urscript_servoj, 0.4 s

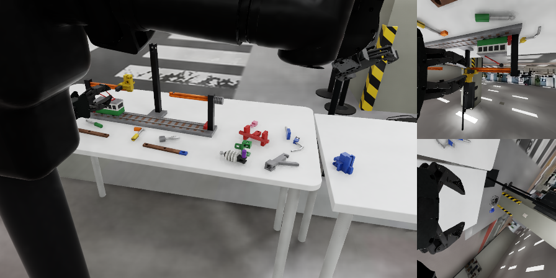R joints 62 -81 -53 -91 -60 29 -17, 493 -766 309, 72 -57 -40, -29 -77 57, 84. L joints 2 32 -44 -101 119 -25 -14, 520 112 148, 96 -29 -1, 1 -1 100, 21. Camera -420 -484 559, 84 19 -50, 22 -98 1
servoj([1.0736, -1.4080, -0.9205, -1.5830, -1.0473, 0.5026, -0.3038]) # right
rq_move(0) # right
servoj([0.0415, 0.5532, -0.7662, -1.7696, 2.0803, -0.4421, -0.2446]) # left
rq_move(191) # left

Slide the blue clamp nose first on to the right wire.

servoj([0.8986, -1.2219, -0.6412, -1.5443, -1.2262, 0.2715, -0.5189]) # right
rq_move(190) # left
